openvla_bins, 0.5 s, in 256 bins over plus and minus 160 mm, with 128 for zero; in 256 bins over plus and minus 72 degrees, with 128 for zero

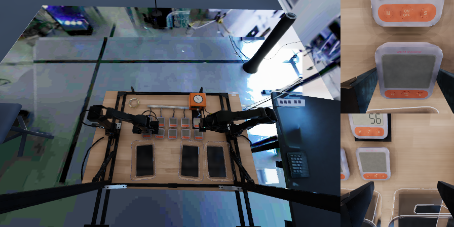R 283 123 922, 0 41 91, 100 2 -1, 80. L -179 147 1009, -2 40 91, 100 4 1, 70. Camera 1013, 1 -41 -91

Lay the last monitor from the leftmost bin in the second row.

128 128 128 128 128 128 255 127 129 129 128 128 129 255
